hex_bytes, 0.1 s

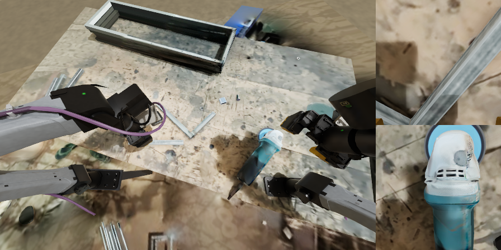R 319 352 79, 2 97 26, 74 16 -65, 92. L -188 452 126, 6 100 4, 58 0 -82, 58. Camera 549, -3 94 33, 100 3 0

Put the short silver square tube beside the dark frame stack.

80080080080080080000875D80B80E7DE80F9585E6
